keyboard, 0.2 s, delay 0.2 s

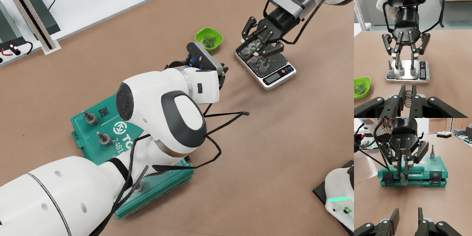R 202 615 504, -74 44 -51, -56 0 83, 35. L 129 594 434, 73 47 50, 56 0 -83, 14. Camera 810, 1 90 43, 100 -1 0

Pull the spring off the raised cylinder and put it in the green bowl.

R> a11 r3 s14 L> x14
